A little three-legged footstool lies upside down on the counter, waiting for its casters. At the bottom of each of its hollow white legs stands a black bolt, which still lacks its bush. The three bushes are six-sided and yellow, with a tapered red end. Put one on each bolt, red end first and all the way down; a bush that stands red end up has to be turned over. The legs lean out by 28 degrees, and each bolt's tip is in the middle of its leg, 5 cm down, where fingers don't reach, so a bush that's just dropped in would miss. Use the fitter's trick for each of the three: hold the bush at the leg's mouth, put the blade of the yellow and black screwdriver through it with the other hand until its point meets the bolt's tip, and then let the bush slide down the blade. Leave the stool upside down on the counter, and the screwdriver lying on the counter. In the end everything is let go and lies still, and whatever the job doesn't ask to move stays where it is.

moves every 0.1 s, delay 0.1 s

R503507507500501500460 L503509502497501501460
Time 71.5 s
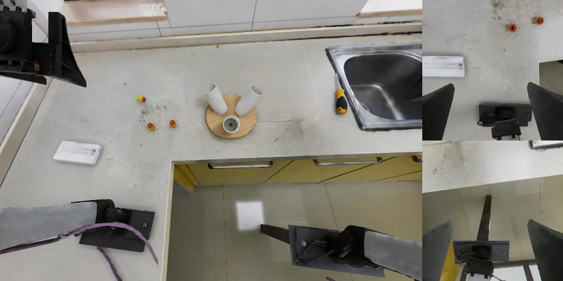C566 R598569297503588547599502489087 L419565315503589545600502491087

R506515514500501500460 L506518504494502501460
R509524522500501500475 L510530507490503502474
R511531525 L511536510489504503495
R511534527498502501500 L511539511488504504500
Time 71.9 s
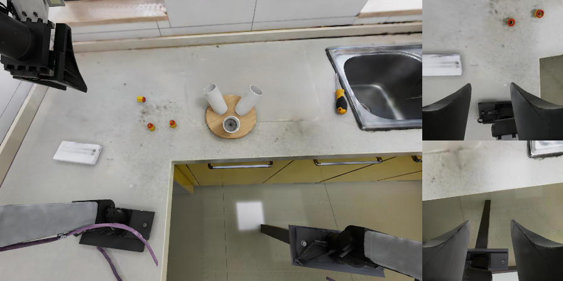C566 R599573303504587549599502489046 L422572316503593537599502487045

R508525518 L507527508491502503500
R508525518 L507527508491501503500
R510525522500502500500 L509530509491502503500
R512531526500503500500 L512537510489503503500
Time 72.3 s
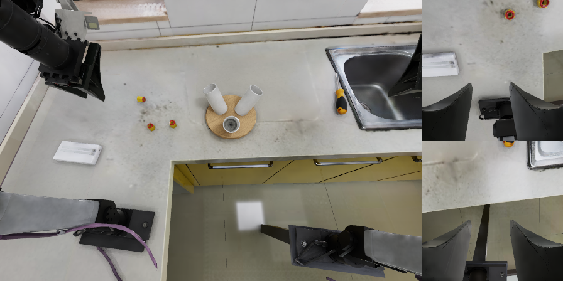C566 R602581311504587549599502489045 L425582318502597525598503483044

R509528518498503501500 L509530507491502503500
R509527518498503501500 L508529507491502503500
R511527522500503500500 L509531509491502503500
R512532526500503501500 L512538510488503504500
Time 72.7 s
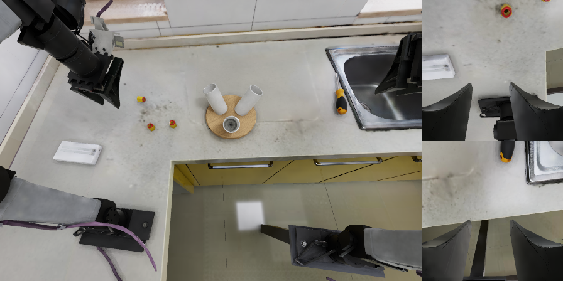C566 R605590319505586550599502488045 L428593320500599513598503478044

R509528517498503501500 L509532507490502503500
R509528517498503501500 L509531507491502503500
R510528522499504501500 L510531509491502503500
R512532526499504501500 L512538510488503504500
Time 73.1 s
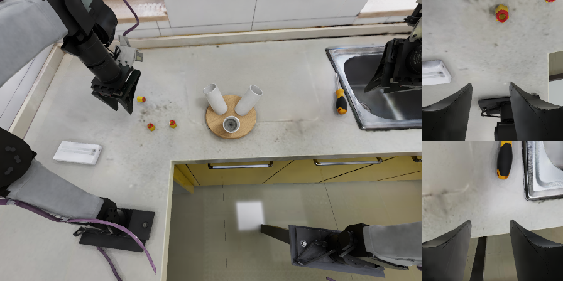C566 R608598327505586551599502487045 L431604323497600500597503474044

R510528519498503501500 L510530509491502503500
R511525520499503500500 L510527511493502503500
R513522524501504500500 L511525514494503503500
R514526529501504500500 L513531516492504503500
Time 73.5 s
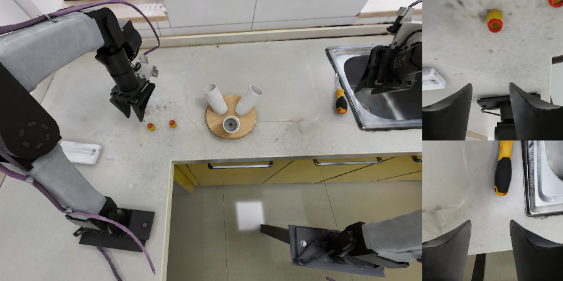C566 R610608334505587549599503486045 L434616323494599485595501470044

R513519524502504499500 L510525513493503503500
R513515526503504499500 L508516511496502502500
R513511526503503499500 L506508511499502501500
R513513527503503499500 L506506510499502501500
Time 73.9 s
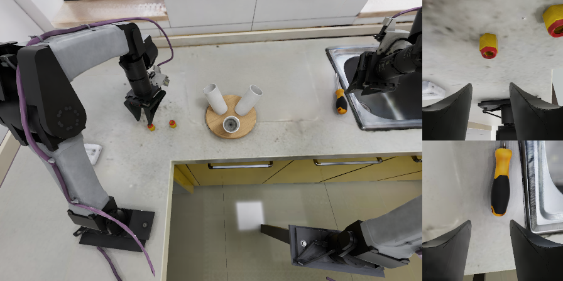C566 R613617341505587549599503485045 L436625326491597476594501467044

R512513523502503499500 L505507508
R511508520503503499500 L505506507499501501500
R510502516503503499500 L504503507
R509500515503503499500 L503501507
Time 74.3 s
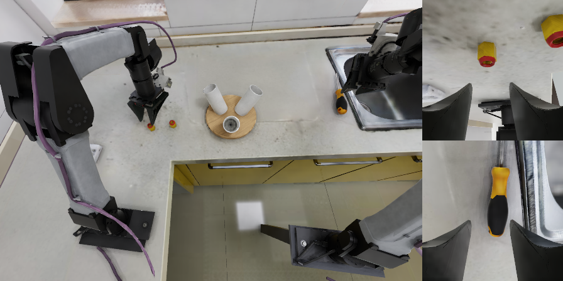C566 R615624346505587548599503484045 L437627327490596473594500466044

R509500514503503499500 L503499506
R509501514503503499500 L503499506
R508502513503503499500 L503499506
R508501513503503499500 L503499506
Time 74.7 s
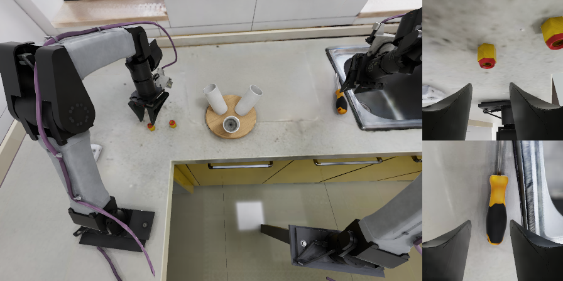C566 R616626349505587549599503484045 L437628327490596473594500466044

R508501513502503499500 L502499504
R508500512502503499500 L501500503
R507498510502503499500
R507497508502502499500
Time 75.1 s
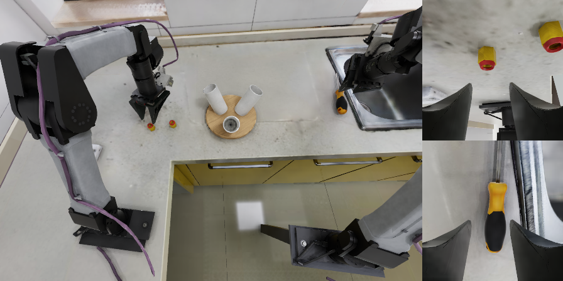C566 R616627351506587549598503483045 L438628328490596475594501465044

R506495508503502499500
R506495507502502499500
R506496507502502499500
R506496507502502499500
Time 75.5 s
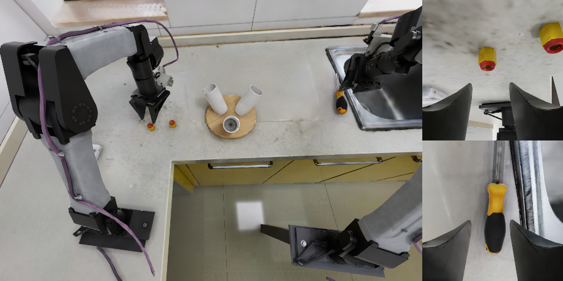C566 R617627351506587550598503483045 L438628328490596474594501466044

R504497504
R503499502
R501499502
hold
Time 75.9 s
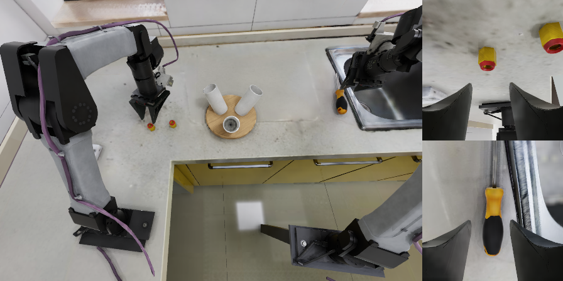C566 R618626352507586550598503481045 L438628328490596475594501466044

hold
hold
hold
R501508500500501500500 L498506499
R502516501501502500500 L495512498
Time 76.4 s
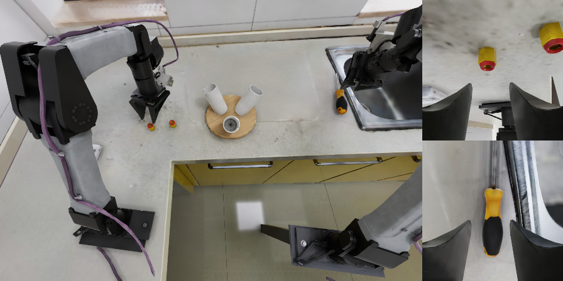C566 R618626353508586551598502481045 L438628328490596475594501466044

R502524500 L494519496
R500532493496502501500 L493523492
R499535490494502502500 L493521490497500501500
R498531490494502502500 L494519491497501501500
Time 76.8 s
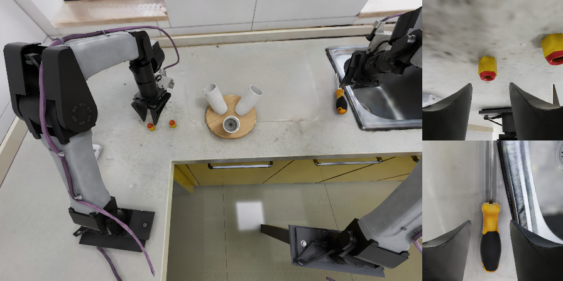C566 R620630356510583555598502479045 L438632328490596476594501466044

R498526491495501501500 L494517492
R498521491496501501500 L494514493
R497520492496500501500 L494513493
R495520492496500501500 L495512493
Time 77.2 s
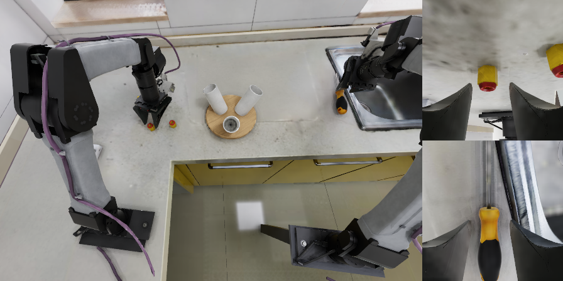C566 R620634357511584554598502478045 L438635328489596475594502466044

R495521492496499502500 L495513493
R494521492496499502500 L495513492
R493519492496499502500 L495511493
R493517491495499502500 L495509493
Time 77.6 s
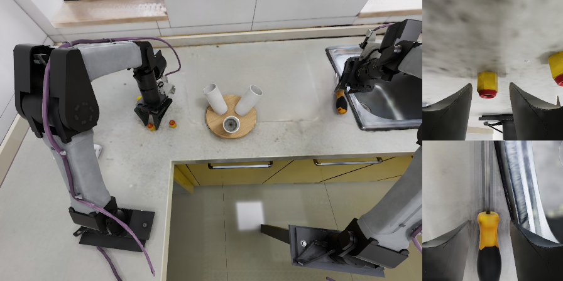C566 R620636358511583554598502478045 L437637327489596475594502466044

R493515490496499502500 L495507494
R494513491496499502500 L495506494
R494511490496499501500 L495506494
R494511491496499501500 L495506494
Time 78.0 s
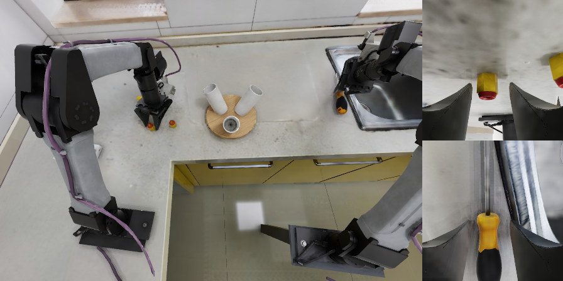C566 R620638358511584553598502478045 L437638327489596475594502465044

R495510491497500501500 L496505496
R497505494 L497502498
R498502497 L497501499
L497501500
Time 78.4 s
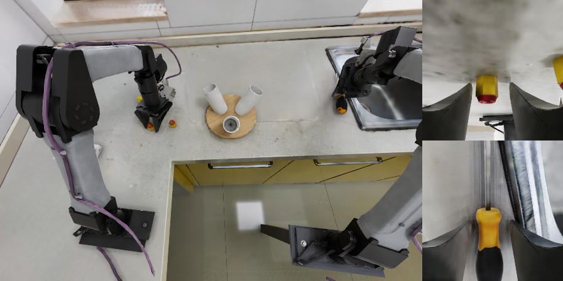C566 R620640355510586551597502478045 L437639326489596474593501464044

hold
hold
hold
hold
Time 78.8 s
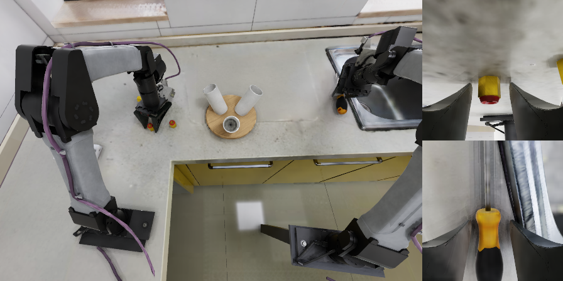C566 R620640355510585551597502478045 L436639326489596473594501465044

hold
R499500499499500500460 L501499501
R499500499499500500460 L501499502500499500500
R499499499500500501476 L501499504
R498499499500499501477 L501499505
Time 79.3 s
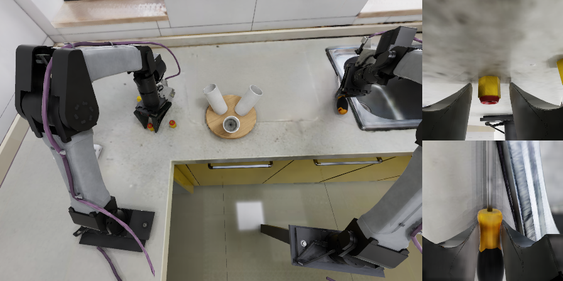C566 R620640355511585551597501477024 L436640326489596473594501465044

R498499499500499501477 L501498507501499500460
R499500499500500500477 L501497508502499499460
L502497507502499499476
L502496506502499499476
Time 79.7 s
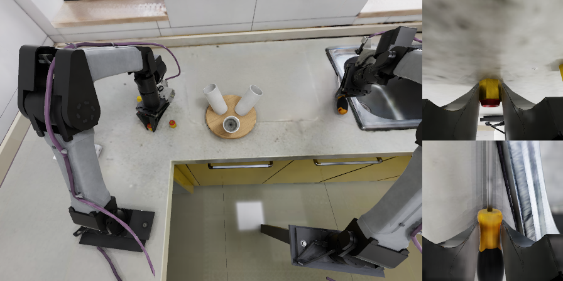C566 R620640355511585551597501477024 L436640326488595473594501465024

L502496506502500499476
L502497505
L501498503
R499494499 L501498502
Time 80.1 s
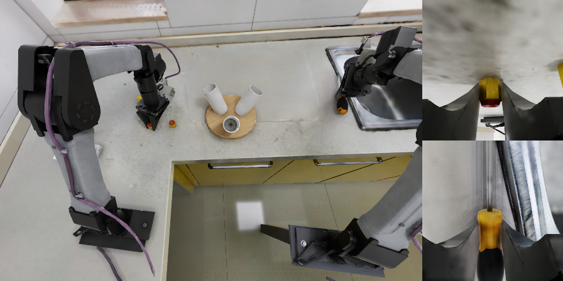C566 R620640355511585551597501477024 L436640327489596474594501465024

R498489499
R491482496500505500490
R486476495501509500490
R475475492502516500490 L500496498
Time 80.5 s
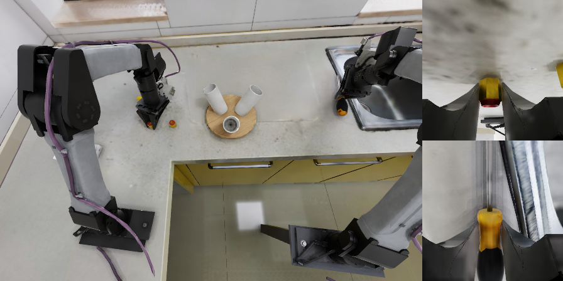C566 R618640352510587548597502475024 L436640328489596475594502465024

R469473493505521498490 L500492499501501499490
R466471492506525498490 L501489501506503495490
R469469494507528497490 L502486503511506491490
R472469495508529497490 L502484501515509487490
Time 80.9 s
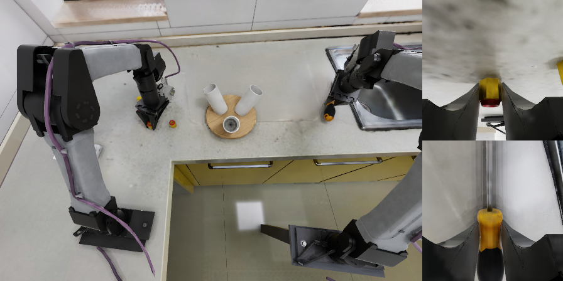C566 R605639345517589542591502459024 L436639327490596476593501464024

R472473493508530496490 L503483500517512484490
R472478493508531496490 L504485497516513483490
R471481493508531497490 L504487495515514483490
R471484493508531497490 L505489495515514483490
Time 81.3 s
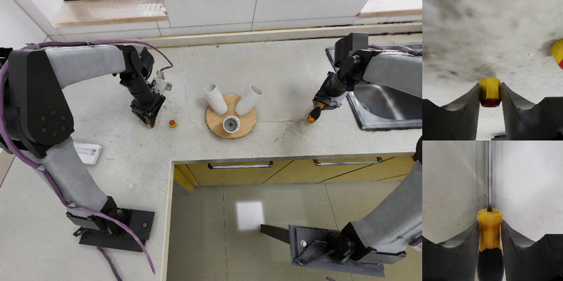C566 R592637339528590534578499437024 L436637329503600494589495455024

R472485494509531497490 L506488495516515483490
R472485496510531496490 L507488495516515482490
R474486498510529496490 L507488495516515483490
R484485505511522497490 L507491495512512487490
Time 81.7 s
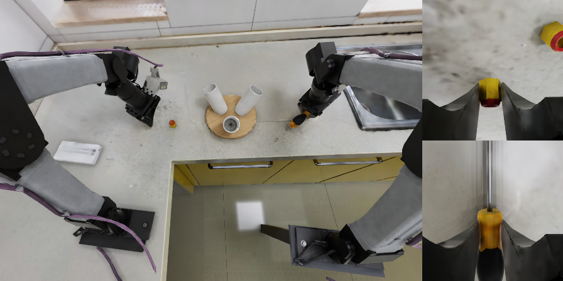C566 R580638332538590522558496419024 L435635329518598509582490444024

R490492512512517497490 L508492495512513487490
R494498513510513497490 L509494496513513486490
R496499511508509497490 L507493495511510488490
R498503509505506497490 L508493495513511487490
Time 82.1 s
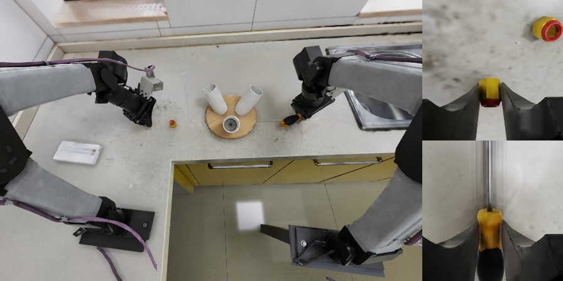C566 R575638331542588521544500410024 L435634329531593518575488435024

R501507509504503497490 L509494496515513485490
R502505509503502497490 L508495495517514483490
R501503508502501496490 L510495495518516482490
R501500508502500496490 L511495494518516481490
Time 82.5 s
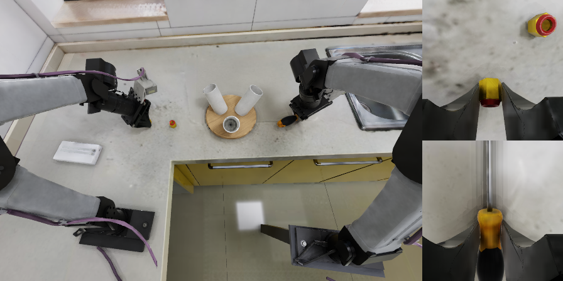C566 R574640331543588521541502409024 L435635330544585527567489427024

R501500508502500497490 L513494494519517481490
R501500508502500497490 L513493494520517481490
R501500508502500497490 L514492494520517481490
R501500508502500497490 L513494494519516482490
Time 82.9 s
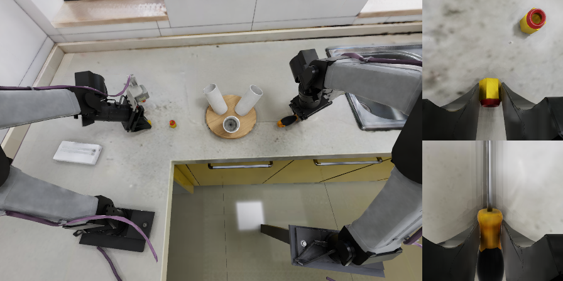C566 R574640331544588521541502409024 L435636330560572534556492418024

R501500508 L513498494518516483490
R501500507 L513503492512512486490
R500500506 L513505492508509490490
R500500504 L512502493506506493490
